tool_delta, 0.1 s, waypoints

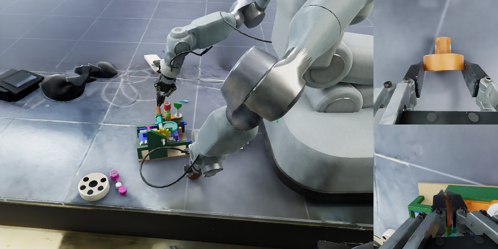R -120 758 999, -32 95 -6, 93 32 17, 6. L 26 852 707, -12 88 46, 97 0 24, 48. Camera 873, 0 65 76, 100 0 0

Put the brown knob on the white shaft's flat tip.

R500500500499500500501 L502498500500501499455
